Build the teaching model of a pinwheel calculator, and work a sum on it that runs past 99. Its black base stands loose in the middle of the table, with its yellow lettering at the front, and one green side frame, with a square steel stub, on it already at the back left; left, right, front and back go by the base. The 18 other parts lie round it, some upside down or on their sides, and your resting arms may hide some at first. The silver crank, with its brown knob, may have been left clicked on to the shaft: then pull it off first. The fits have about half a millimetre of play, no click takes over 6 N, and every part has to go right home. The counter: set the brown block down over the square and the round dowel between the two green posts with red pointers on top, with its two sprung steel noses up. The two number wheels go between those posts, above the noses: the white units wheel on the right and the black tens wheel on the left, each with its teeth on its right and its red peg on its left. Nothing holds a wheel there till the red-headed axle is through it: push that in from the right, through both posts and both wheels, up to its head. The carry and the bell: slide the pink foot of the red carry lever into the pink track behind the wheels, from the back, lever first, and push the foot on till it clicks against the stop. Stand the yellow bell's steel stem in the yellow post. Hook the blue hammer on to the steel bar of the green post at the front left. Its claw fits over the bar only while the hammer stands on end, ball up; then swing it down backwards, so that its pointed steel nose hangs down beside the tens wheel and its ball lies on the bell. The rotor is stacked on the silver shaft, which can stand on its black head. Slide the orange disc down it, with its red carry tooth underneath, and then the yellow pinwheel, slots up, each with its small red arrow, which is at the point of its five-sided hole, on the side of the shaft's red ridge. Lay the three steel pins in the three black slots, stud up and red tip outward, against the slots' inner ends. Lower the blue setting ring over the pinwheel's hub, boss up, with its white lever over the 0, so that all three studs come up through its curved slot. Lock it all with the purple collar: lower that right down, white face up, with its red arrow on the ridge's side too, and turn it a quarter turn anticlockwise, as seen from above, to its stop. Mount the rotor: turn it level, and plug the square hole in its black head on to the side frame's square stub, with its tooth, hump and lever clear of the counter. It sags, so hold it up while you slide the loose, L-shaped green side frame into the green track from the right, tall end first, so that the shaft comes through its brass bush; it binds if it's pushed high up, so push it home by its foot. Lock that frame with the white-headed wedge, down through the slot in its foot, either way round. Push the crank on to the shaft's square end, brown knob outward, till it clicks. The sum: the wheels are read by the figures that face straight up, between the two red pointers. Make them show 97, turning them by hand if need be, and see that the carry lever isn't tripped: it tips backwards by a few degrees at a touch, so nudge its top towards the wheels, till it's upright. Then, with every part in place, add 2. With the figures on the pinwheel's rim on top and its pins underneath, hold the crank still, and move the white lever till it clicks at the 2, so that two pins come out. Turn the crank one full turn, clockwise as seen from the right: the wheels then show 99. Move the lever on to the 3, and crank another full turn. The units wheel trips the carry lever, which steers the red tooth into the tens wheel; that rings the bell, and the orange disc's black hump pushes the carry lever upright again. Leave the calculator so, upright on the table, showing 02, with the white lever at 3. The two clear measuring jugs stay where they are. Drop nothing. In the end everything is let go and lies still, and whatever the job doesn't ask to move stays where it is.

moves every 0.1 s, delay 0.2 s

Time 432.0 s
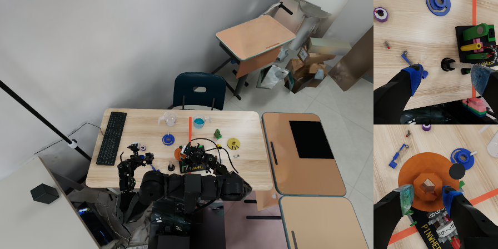C560 R491764353433564537542492590032e568743299 L453762351535574557592460496056e437735268

R482508494489501486490
R482508494489501486490
R483509494490502485490
R490506497494501491490e486492522
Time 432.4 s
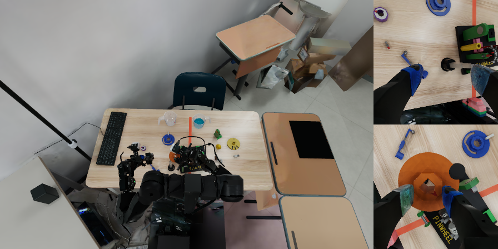C560 R483767351448581527544497590032e555745309 L453762351535574557592460496056e437735268

R492506498495501493490e492489523
R495508500495502490490
R492508497494501490490
R494505496495500494490
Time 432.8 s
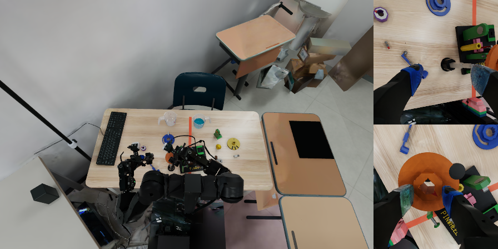C560 R479770350460590520546500589032e547742317 L453762351535574557592460496056e437735268

R498506498497500496490e500490515
R500508499498500497490e505489516
R502509502500501497490
R503510501499501497490
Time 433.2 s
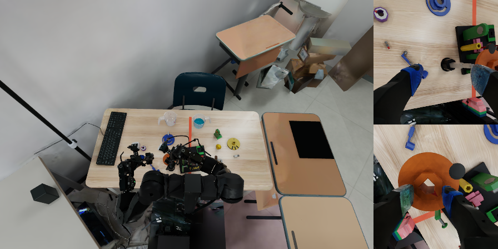C560 R475772348466593514546503589032e542740322 L453762351535574557592460496056e437735268

R501508499
R501505499e503493509
R500502499e503493509
R503501503
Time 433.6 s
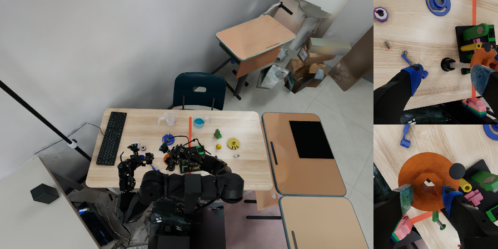C560 R475775348469594514547502588032e543738324 L453762351535574557592460496056e437735268

R503502502
R503502501
R503501501
R502501500
hold
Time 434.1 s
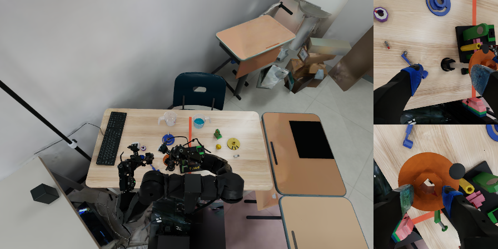C560 R475775348469594514546502589032e543737326 L453762351535574557592460496056e437735268

hold
R501502500
R501503500
R500504500
R500504500e502494507
R500504499e503494508
R501503502
R500504501499500500490
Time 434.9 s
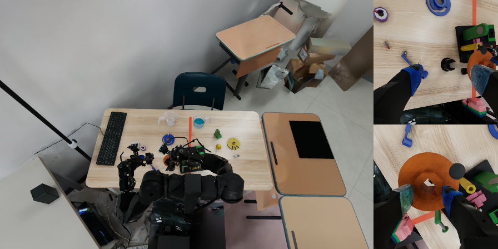C560 R476777348469594514546502589032e544736326 L453762351535574557592460496056e437735268

R500504500
R500503500
R499503500
R500504499
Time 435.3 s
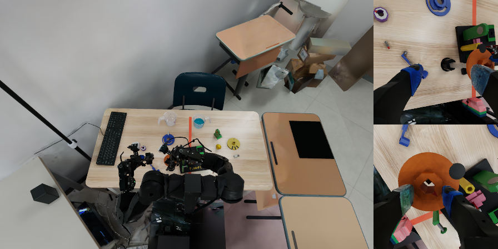C560 R476778349470594514547502588032e545736327 L453762351535574557592460496056e437735268

R500504499
R499504499
R499505499
R499506498
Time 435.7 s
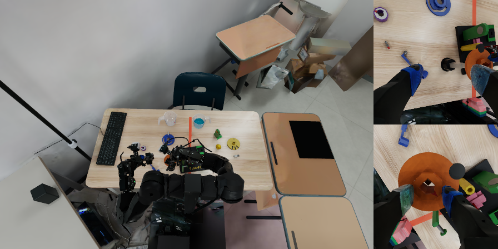C560 R476779349470594514547502588032e545736327 L453762351535574557592460496056e437735268

R499507498
R500507499
R500507499
R500508499
